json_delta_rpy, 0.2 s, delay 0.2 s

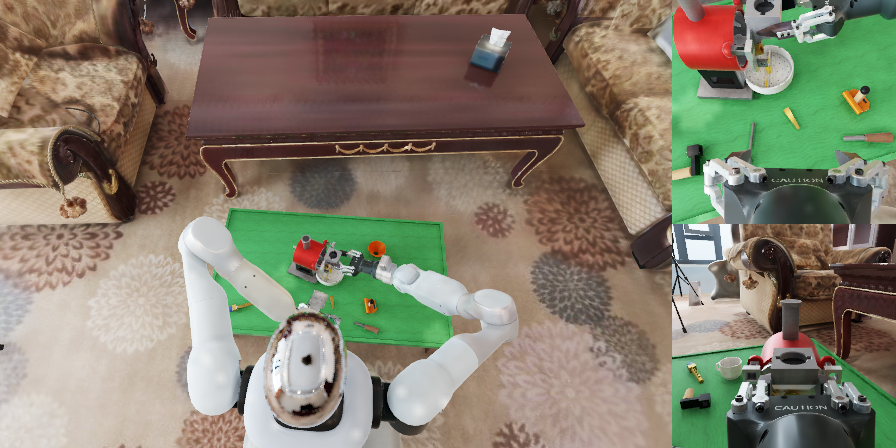R 515 -4 376, 31 91 -27, 95 -32 1, 48. L 303 13 377, 42 -11 -90, -28 -96 -1, 101. Camera -85 -34 1651, 51 2 -86, 8 -100 2

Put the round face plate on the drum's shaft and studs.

{"right": {"position": {"x": 0.4, "y": 2.3, "z": 0.1}, "grip": 0.05}}
